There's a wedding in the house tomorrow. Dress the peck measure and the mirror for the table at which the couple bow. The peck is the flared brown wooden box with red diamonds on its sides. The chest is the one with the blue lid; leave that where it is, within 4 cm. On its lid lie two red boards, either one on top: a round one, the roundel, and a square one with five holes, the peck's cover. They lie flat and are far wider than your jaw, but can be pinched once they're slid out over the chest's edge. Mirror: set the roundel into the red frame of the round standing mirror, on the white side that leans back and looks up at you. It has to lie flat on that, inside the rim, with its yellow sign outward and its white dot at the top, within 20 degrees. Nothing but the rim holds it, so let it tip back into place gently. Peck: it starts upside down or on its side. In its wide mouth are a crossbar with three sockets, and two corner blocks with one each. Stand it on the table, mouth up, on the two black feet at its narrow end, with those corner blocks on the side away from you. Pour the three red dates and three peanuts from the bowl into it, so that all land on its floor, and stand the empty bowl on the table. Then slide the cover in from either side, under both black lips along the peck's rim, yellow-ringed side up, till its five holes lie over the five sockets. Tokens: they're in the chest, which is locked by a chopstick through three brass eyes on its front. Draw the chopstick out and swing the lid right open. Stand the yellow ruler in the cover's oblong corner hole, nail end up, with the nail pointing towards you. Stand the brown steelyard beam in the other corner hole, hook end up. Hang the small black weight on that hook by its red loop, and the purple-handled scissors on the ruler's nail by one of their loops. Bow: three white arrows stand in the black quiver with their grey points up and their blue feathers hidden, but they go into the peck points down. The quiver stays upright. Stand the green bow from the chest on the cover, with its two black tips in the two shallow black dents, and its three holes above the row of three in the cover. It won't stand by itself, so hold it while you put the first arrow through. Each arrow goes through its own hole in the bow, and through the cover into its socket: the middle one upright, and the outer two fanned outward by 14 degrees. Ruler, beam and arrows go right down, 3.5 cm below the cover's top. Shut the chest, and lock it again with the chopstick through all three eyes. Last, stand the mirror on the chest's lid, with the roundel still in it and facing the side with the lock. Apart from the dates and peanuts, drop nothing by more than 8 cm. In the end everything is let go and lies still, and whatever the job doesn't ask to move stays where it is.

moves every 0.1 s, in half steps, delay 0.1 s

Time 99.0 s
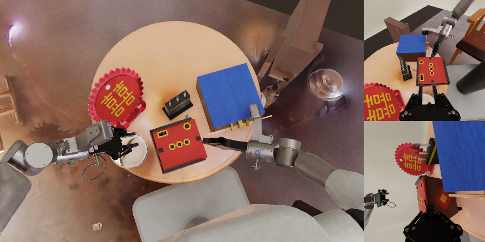C576 R515765294406527521526596493000e612687238 L466729289578558523529500404023e393648206

R486498497
R488498497
R494498499
hold
hold
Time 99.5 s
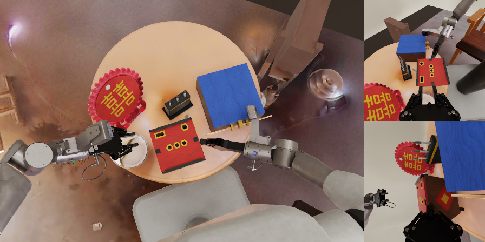C576 R513764294406526521526596493000e612687238 L466729289578558523529500404023e393648206

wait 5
R525500506500504500500
R552502513499510498500
R567506513495522495500
R564506508496532493500
R560506499494536492500
R561506497492536492500
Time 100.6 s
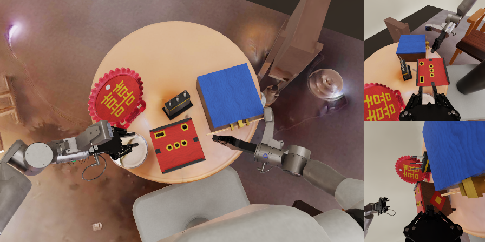C576 R527765297413531539528595486000e617683230 L466729289578558523529500404023e393648206

R560508499491536494514
R560508501493536494508
R561508503493536494518
R563508506493536494511
R568510509493536494509e487490445
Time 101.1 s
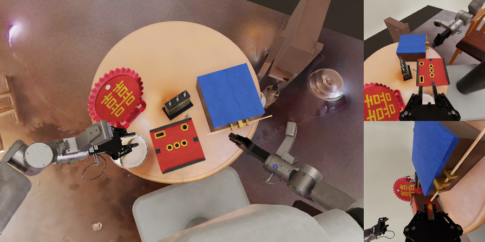C576 R542766299432538562526592472018e619679218 L466729289578558523529500404023e393648206

R569512511493536494500e483494446
R574514519493536494500
R573514523493534494500
R549508517497522497500
R547508518497520497500
